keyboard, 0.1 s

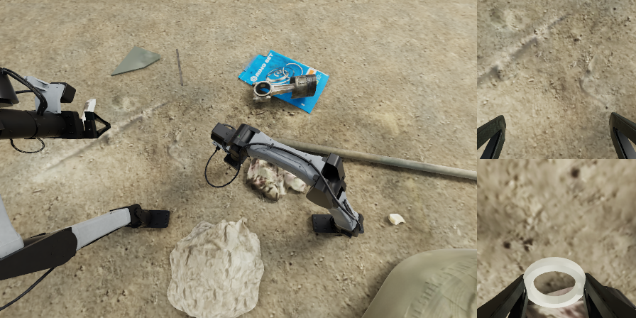R -16 654 200, -9 99 5, 58 1 81, 52. L -443 408 232, 0 88 48, 100 1 -2, 98. Camera 722, -1 96 30, 100 1 0

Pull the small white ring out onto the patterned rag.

R> a3 f5 s1 x41
